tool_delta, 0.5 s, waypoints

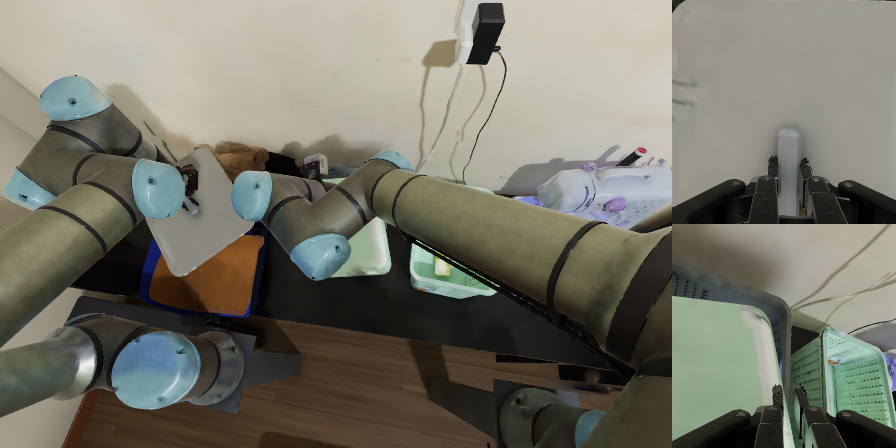R 7 608 332, 54 76 36, 84 -53 -14, 12. L -400 586 340, 1 100 0, -78 1 -62, 18. Camera 835, -7 91 42, 100 8 0

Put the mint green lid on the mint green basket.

R417556511446534472499 L500500499500500502482
